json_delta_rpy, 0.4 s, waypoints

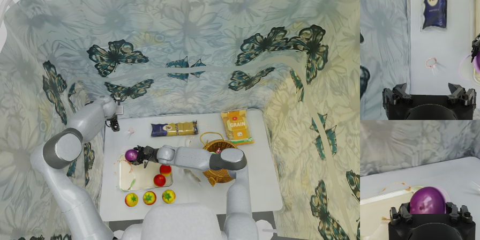R 472 249 33, 21 74 -64, 97 -26 1, 67. L 620 280 203, 21 0 -98, -98 -1 -21, 89. Camera 76 -46 1386, 41 -1 -91, -6 -100 -2

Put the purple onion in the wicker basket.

{"right": {"position": {"x": -2.5, "y": -3.3, "z": 7.4}, "rotation": {"roll": 0.0, "pitch": 0.0, "yaw": 0.1}, "grip": 0.30}, "left": {"position": {"x": -0.1, "y": 0.1, "z": -0.1}, "rotation": {"roll": 0.0, "pitch": -0.1, "yaw": -0.1}, "grip": 1.00}}
